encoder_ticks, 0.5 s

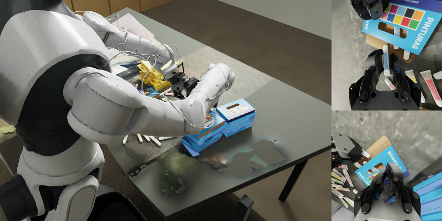R joints -31 -87 53 -39 -50 -8 68, 564 -64 28, 18 34 -92, 45 -86 -23, 0. L joints 15 -81 14 -36 62 -35 7, 558 26 17, 22 -56 -80, -94 9 -32, 14. Camera -187 -634 844, 50 55 -67, 74 -67 0
1695,1061,2655,1599,1482,1956,2818,0,2224,1125,2209,1640,2752,1650,2130,14

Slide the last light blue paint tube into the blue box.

1695,1061,2655,1598,1482,1957,2820,0,2223,1150,2214,1630,2762,1651,2159,15
